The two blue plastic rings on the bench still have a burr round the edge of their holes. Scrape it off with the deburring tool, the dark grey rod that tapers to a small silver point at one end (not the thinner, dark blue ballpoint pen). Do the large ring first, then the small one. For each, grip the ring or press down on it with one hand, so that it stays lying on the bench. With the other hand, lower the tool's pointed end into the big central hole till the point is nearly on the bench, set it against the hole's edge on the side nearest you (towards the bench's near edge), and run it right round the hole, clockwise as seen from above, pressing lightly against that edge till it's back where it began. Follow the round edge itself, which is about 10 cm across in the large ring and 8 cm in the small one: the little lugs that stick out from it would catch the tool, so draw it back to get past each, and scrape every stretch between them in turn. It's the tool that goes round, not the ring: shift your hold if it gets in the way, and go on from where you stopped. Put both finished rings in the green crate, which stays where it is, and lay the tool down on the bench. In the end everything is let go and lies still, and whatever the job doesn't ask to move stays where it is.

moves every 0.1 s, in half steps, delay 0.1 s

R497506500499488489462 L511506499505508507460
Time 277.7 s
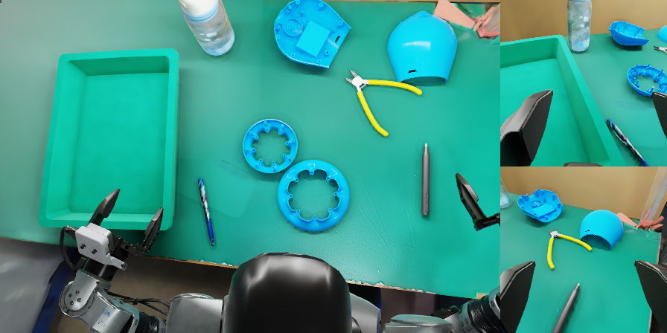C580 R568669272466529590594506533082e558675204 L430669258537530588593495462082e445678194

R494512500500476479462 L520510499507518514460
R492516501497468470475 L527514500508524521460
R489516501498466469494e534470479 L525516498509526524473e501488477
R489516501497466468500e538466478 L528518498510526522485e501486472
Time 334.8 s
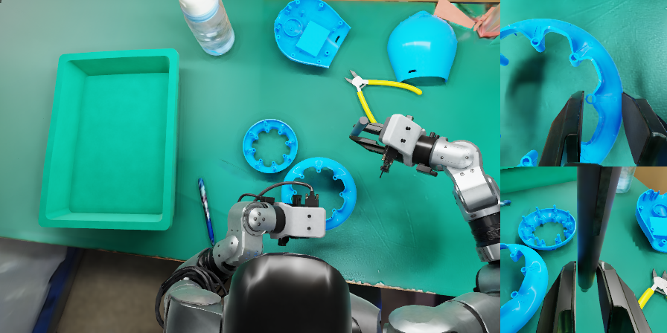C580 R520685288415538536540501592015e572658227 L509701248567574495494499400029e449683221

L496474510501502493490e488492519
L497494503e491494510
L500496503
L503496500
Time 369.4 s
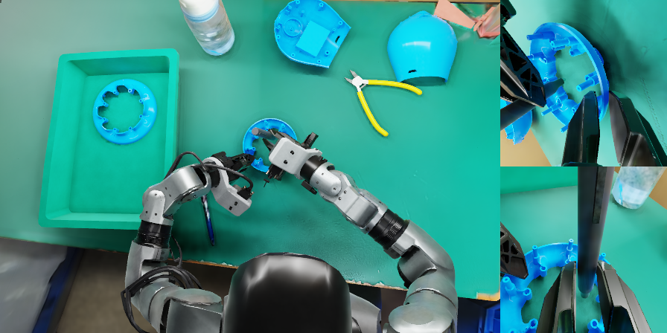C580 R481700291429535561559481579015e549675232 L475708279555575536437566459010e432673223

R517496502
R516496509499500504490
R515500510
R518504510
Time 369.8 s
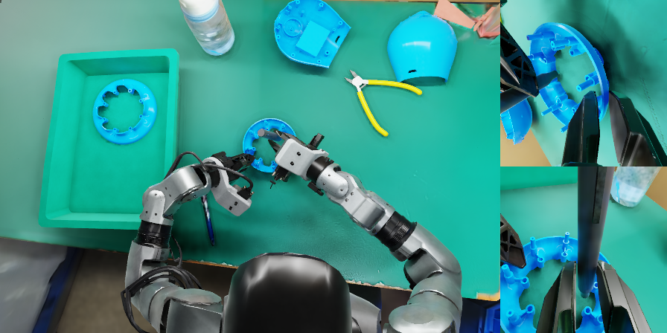C580 R484700291429534561558481579015e551674231 L475708279555575536437566459010e432673223

R516508503
R515508498
R511506494496502502490
R509504492
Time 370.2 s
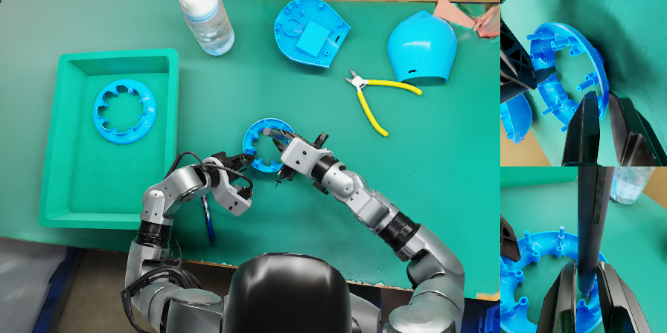C580 R486701291428534561558482579015e552674231 L475708279555575536437566459010e432673223

R501500496496502499490
R493496499494502498490
R484498500491502498490
R477498499491502498490
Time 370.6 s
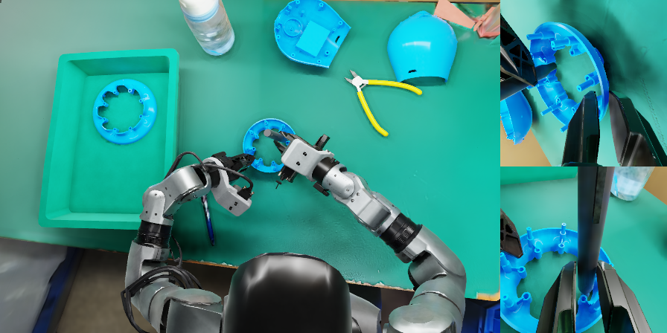C580 R486701290429536561559483579015e552674230 L475708279555575536437566459010e432673223

R483496493489502498490
R491496486486500498490
R499494483487500499490
R508494485490502499490e502504491
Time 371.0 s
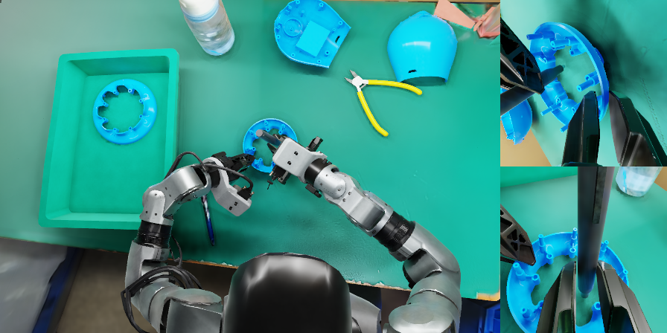C580 R483701288430541558559487580015e550674231 L475708279555575536437566459010e432673223

R515494492492502501490
R521498497493502502490
R518502500
R517508496496500502490
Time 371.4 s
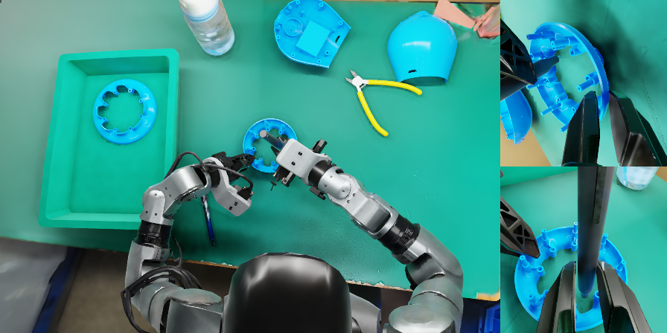C580 R485700287431544557560490580015e552674230 L475708279555575536437566459010e432673223

R509506492
R506508490496500502490
R502506489
R499506489494502500490
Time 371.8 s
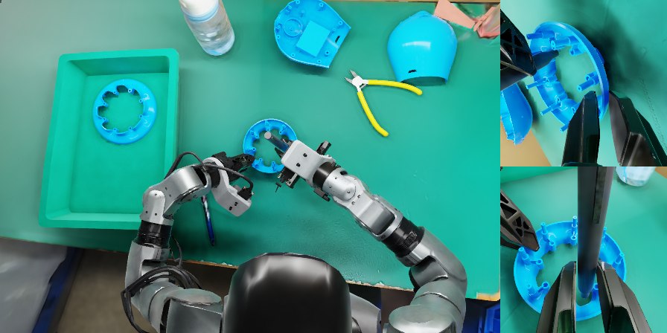C580 R487701286430544557559491580015e553674229 L475708279555575536437566459010e432673223

R495504493492502501490
R493500499490500502490
R490498505490500502490
R488494511495500503490
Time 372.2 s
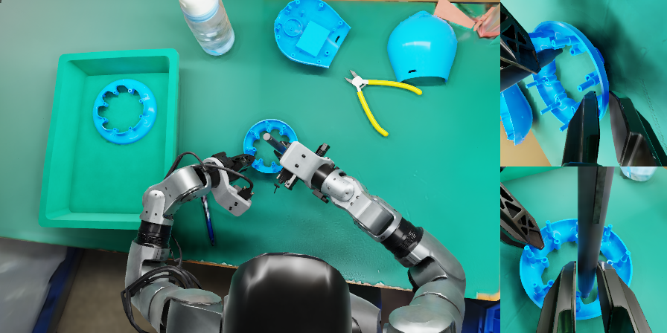C580 R486701285430546555560494580015e552675229 L475708279555575536437566459010e432673223

R488498511493502502490
R492500509493502502490
R495500506
R499502504
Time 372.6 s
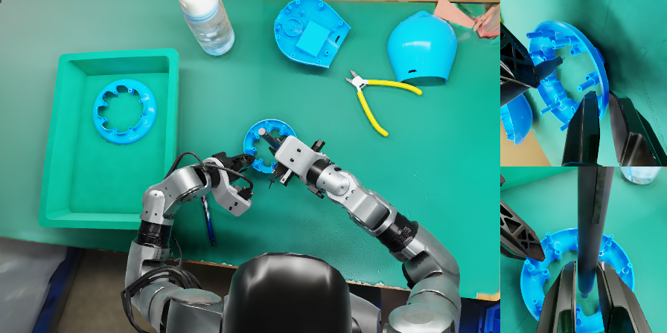C580 R484700287430546554560497580015e550674231 L475708279555575536437566459010e432673223

hold
hold
hold
hold
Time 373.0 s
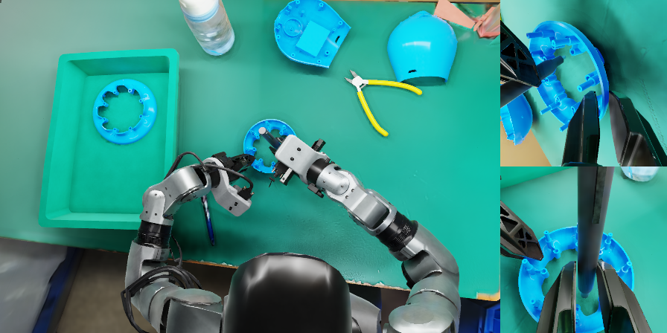C580 R484701287430547554560497580015e550674232 L475708279555575536437566459010e432673223

hold
hold
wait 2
R495498493496498504490
R493496486492500506490
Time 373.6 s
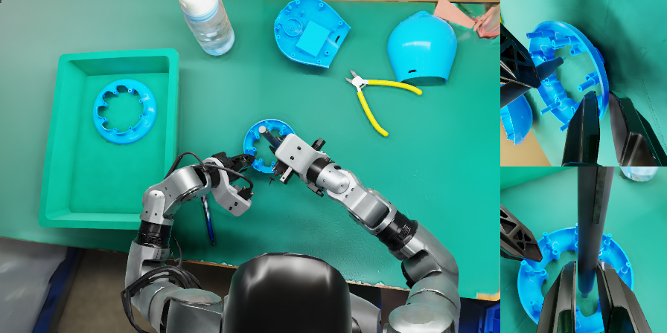C580 R484701287430547554560498580015e550674232 L475708279555575536437566459010e432673223

R493498483491500508490
R494500479492500506490
R504502477495500506490
R510500474496500504490
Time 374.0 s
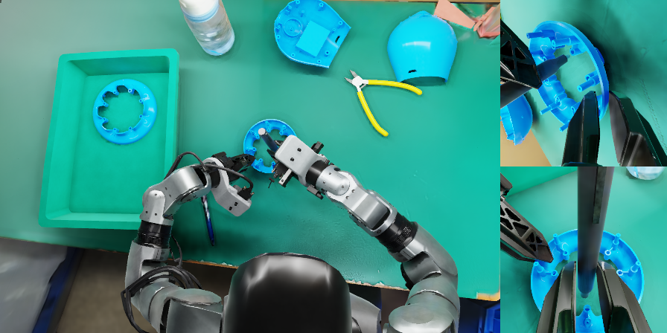C580 R483700285428546552560504580015e550675231 L475708279555575536437566459010e432673222

R511502475496500504490
R507504480
R502508483
R496510483497498503490
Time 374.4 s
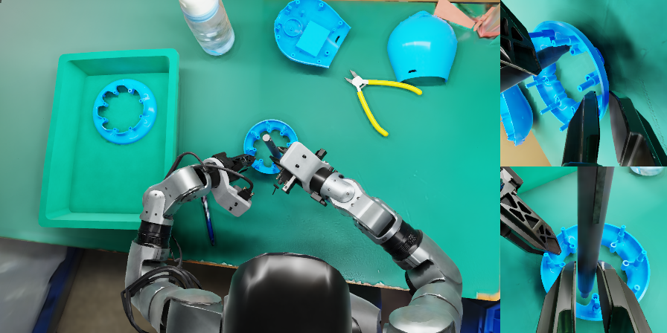C580 R484700282427545552561507579015e552676228 L475708278555575536436566460010e432673222

R493510483
R489510482
R493508493494498500490
R495506503493498502490
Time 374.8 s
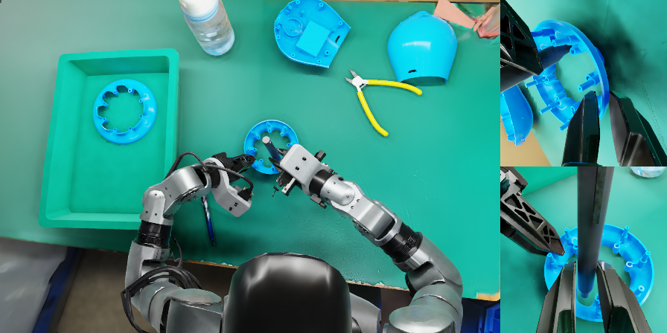C580 R483700281426544552560507580015e552676227 L475708278555575536436566460010e432673222

R497504516493500505490
R499502523495500509490
R493498517496502510490
R489496509498502511490
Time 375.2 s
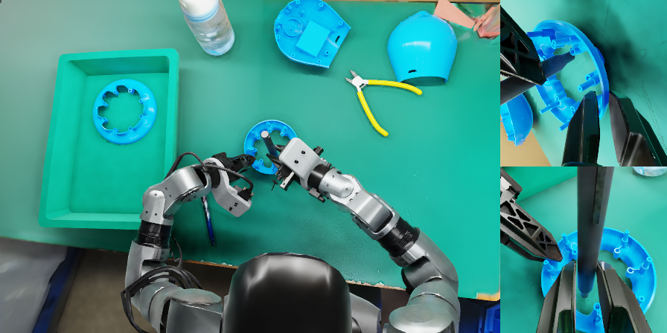C580 R482700283425543550560512579015e550676229 L475708278555575536436566460010e432673222

R483496498498502511490
R484498494499500510490
R489502482499500507490
R494504473500500506490
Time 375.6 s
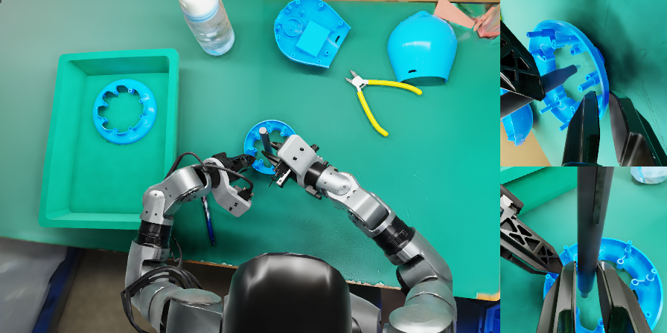C580 R480699284423538551559516579015e548677228 L475708278555575536436566460010e432673222

R494506471
R493504475502500504490
R490504484
R488504489
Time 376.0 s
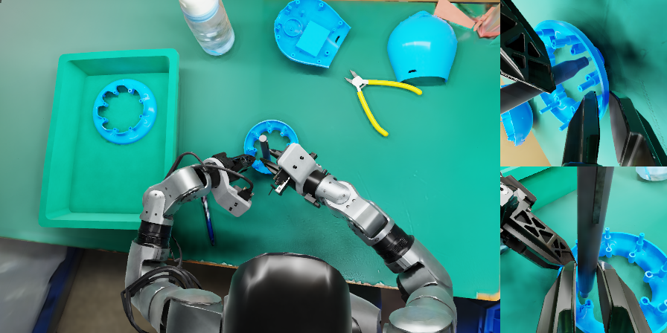C580 R479700281422536551560518578015e548678225 L475708278555575536436566460010e432673222

R484504491500498503490
R484504494
R491504498
R497504500
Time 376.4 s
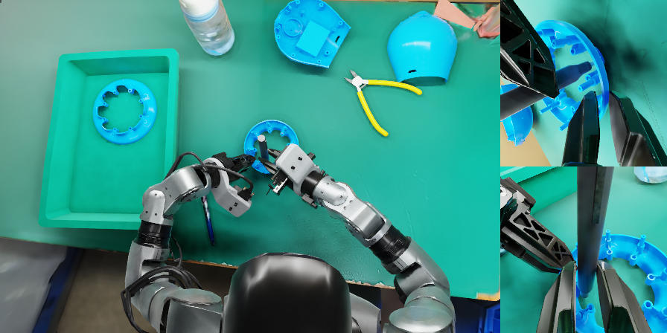C580 R478700281422535553561518578015e548678225 L475708278555575536436566460010e432673222

R500502500
R503502505499498501490
R505498507
R506498511
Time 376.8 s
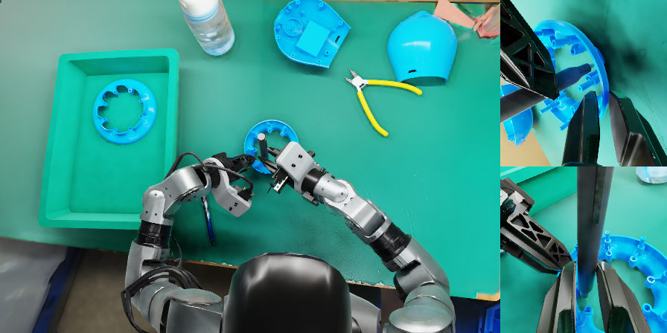C580 R478700282421535551559519578015e548678226 L475708278555575536436566460010e432673222

R506498508
R504500504
hold
hold
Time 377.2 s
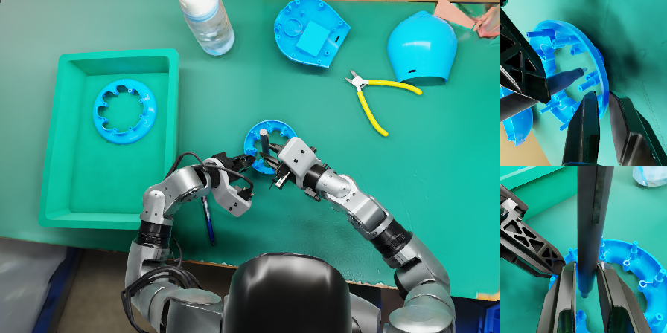C580 R479699284421534551559519578015e548677227 L475708278555575536436566460010e432673222

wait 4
R500490500
R502478504
R502468507
R503464508
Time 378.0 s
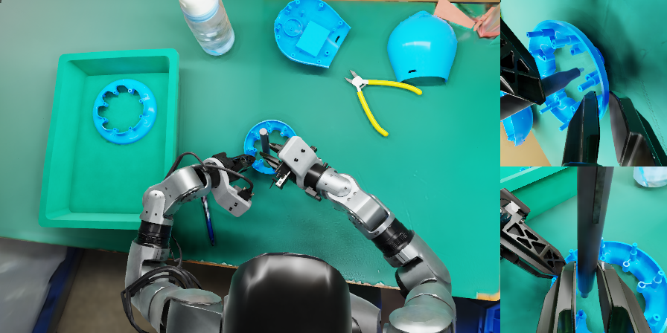C580 R479698284421535550558519579015e548677228 L475708278555575536436566460010e432673222

R505464507
R507464507
R509464508499500499490
R509464508
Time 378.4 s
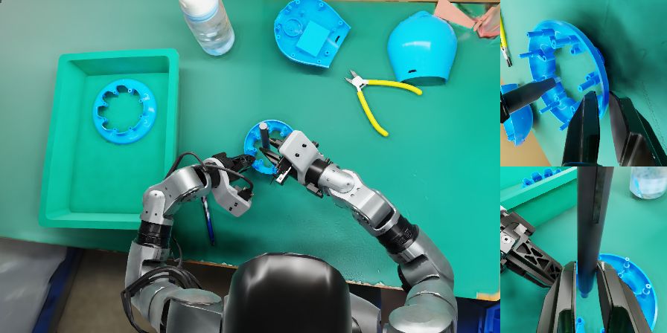C580 R480692285421535550558519579015e549676230 L475708278555575536436566460010e432673222

R510466506497500497490
R519474506495498490490
R529480504492496485490
R530486502490496484490
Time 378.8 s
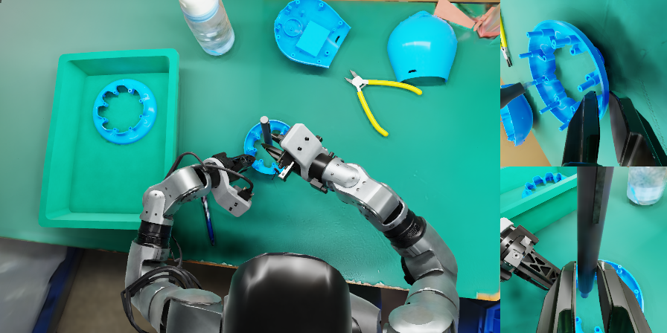C580 R482687286421538548558519579015e550673233 L475708278555575536436566460010e432673222

R531496498489496482490
R534502498490496481490
R538508499490494478490
R531506498490496484490
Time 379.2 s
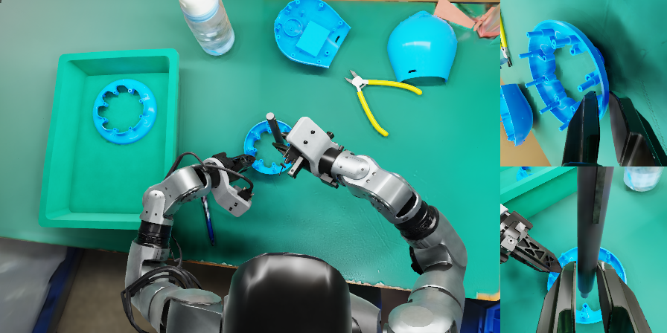C580 R487686285425550543557516580015e553669237 L475708278555575536436566460010e432673222

R530506500490496484490
R533506499489496482490
R538506502489496479490
R534508501489496482490
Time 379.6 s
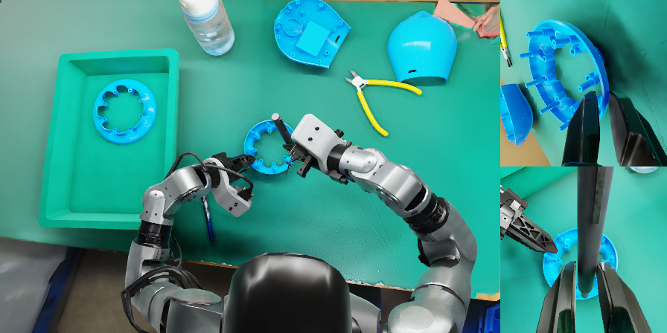C580 R492687285429560537555515582015e555666241 L475708278555575536436566460010e432673222

R531508501490498484490 L497490500500496500491
R528506501492498485490 L496478499499494501491
R528506501492498485490 L494466500500492500491
R527506503491498486490 L496456504501494499491
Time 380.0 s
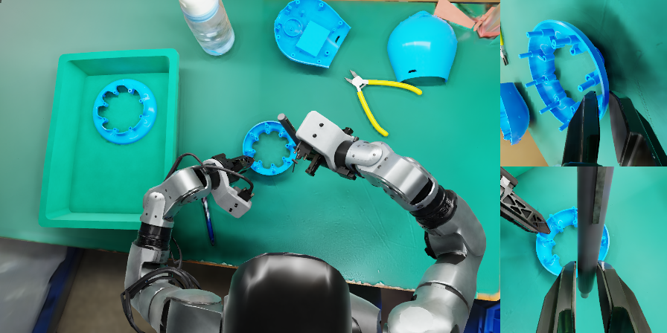C580 R497688284434568532554513583015e557662243 L474708277553578535436563457010e432673222

R527506503491498486490 L499446510505494494490
R524506503492500488490 L507448514507494493490
R523506504494500489490 L498454511507492493491
R521504503494500489490 L489458509507490493491
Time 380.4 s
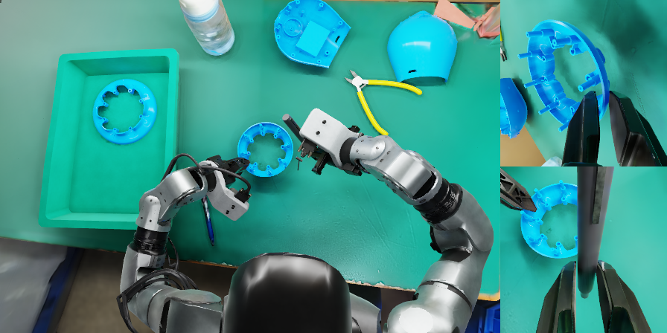C580 R500689283438574526552513584015e558658245 L473704276550579534436561453010e430672220

R524504506495500488490 L481458507508488494491
R524502506495500488490e512470511 L479456508508488494491
R524504506495500488490e513468509 L479454511508488494491
R523502504495500490490 L479456511508488494491
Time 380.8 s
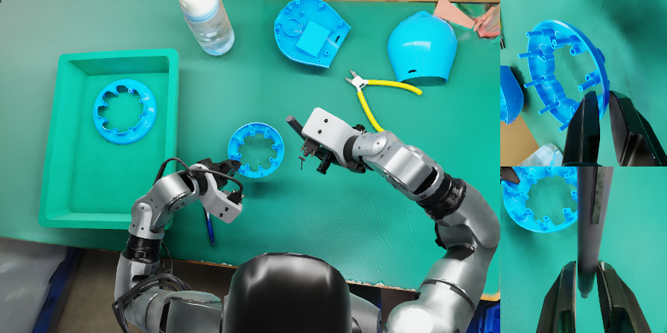C580 R504690283444580522551512585015e558655247 L468701275548580536439560448010e429671217

R519504503494500492490 L482458508508488494491
R519502506495502490490 L479460508508488494491
R519500509495502490490 L479460508510488495491
R523502507496504489490 L476460509510488495491
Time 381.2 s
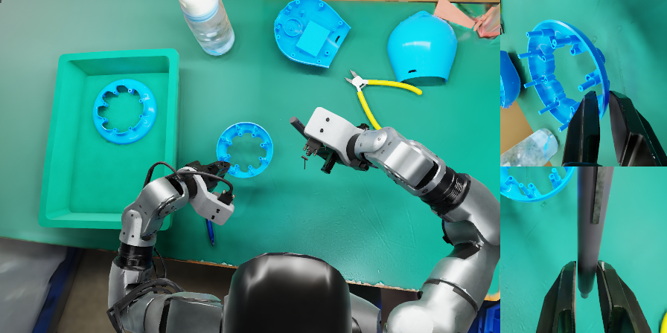C580 R506691282448583518550513586015e559651248 L464698274545580539443559443010e427669215

R523502507496504489490 L476460509508488497491
R523502510496504489490e505472507 L476460509507488495491
R525500511496502489490e506468508 L476460509507488495491
R522502509495502490490 L475462507508488494491
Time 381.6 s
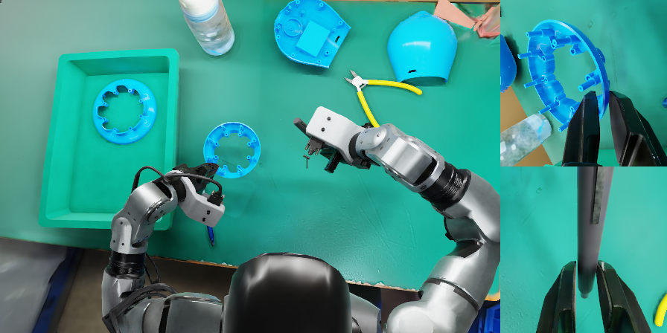C580 R509692282454587515550511586014e559648249 L459695273541581541447558438010e426667212

R514502505495502493490 L479464508510490495491
R517500507498504493490 L479464508508490497491
R519500509498506490490 L479464508510490498491
R522500511498506490490 L475464507508488497491
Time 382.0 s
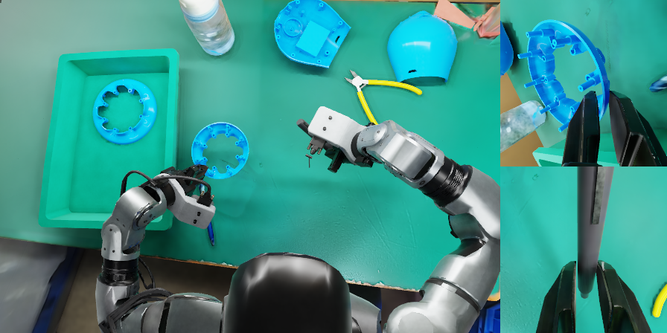C580 R511693281458590512550512586015e559645250 L454692272539582543451558434010e425665209

R522502511496506489490e499474507 L475464507508488497491
R522502511496504489490e499472507 L475462507508488497491
R519502509495504490490 L473462506508488497491
R519504506495504490490 L473462506508488497491e488476487
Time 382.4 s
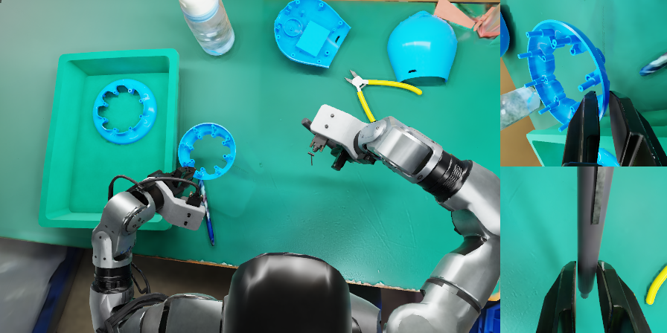C580 R514694281464593509551511586015e559642252 L449690271535582545456557430010e424664207

R516500509498506493490 L479466508508490497491e488476489
R516500509499506492490 L478466510510488498491
R518502510498506490490 L478466510511488496491
R521502513498506487490e492478509 L474466509510486498491
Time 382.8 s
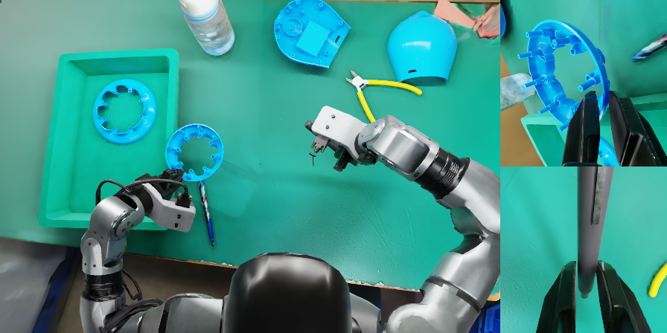C580 R516695280468595506551512585015e558641252 L444687270531583546460556427010e423660204

R523502513496506486490e489476509 L473468506508486497491
R522504509495508488490 L471468506508484497491e494480489
R520506507495508488490 L471468506508484497491e492476488
R515502508498506490490 L478470510508488497491
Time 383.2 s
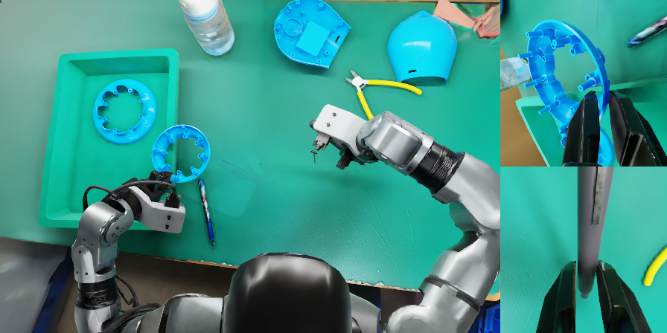C580 R519696280476597503553510584015e556638254 L439685268527584548466555423010e422659202

R518502510498506490490 L478468513510486498491
R522502511498508487490 L475472510507484498491
R526504513498508485490e485480508 L469472508507482498491
R528504511496508483490e484478510 L471472506507482498491
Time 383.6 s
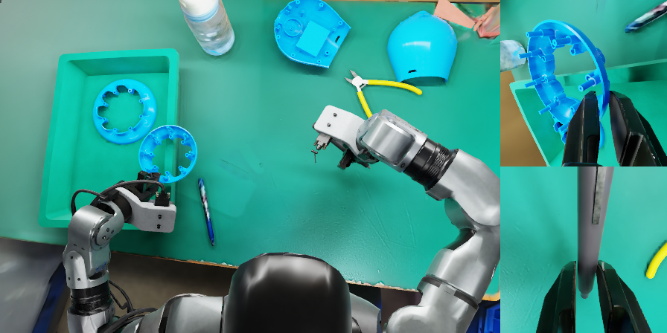C580 R522698280483598500555510583015e555638255 L434683268523584549472554420010e422656201

R526506507495510485490 L468472506507480498491e495480488
R527510505493510483490 L466476505507478498491e496478486
R529508507493510481490 L466476508508476499491
R532508509493510478490 L465474512510476501491
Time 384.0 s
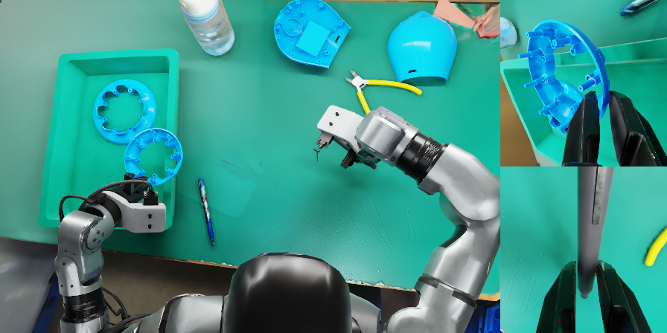C580 R525700279492600495558509581015e551636256 L428682266516586549482551416010e421654199

R533508514496510478490 L467476511507476501491
R532510512496510478490 L465480506506476502491
R532512512496510478490e464490511 L462482507506474502491
R532512512494510476490e458492511 L462482507506474502491e497482492
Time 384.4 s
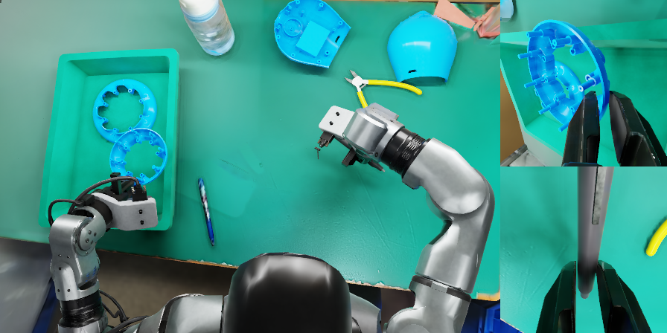C580 R529702278504599489560506580015e546636258 L423681266510586550493550414010e421653198

R529512510494510479490 L465484506506476502491e495480493
R522518509495510482490 L465482509507476504491
R519520514499510480490 L465478512509476502491
R517524517499508480490 L462480509507474504491
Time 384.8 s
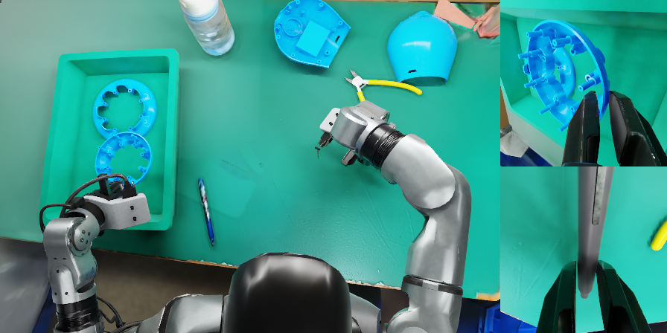C580 R531706278514597483563505578015e539637259 L417681265502588548505548412010e421651196

R518522516499508480490 L464480508506478505491
R521516519502508486490 L462486507506476505491
R521512519505508488490 L461490508506476505491
R519512517505506491490 L459494507506474505491
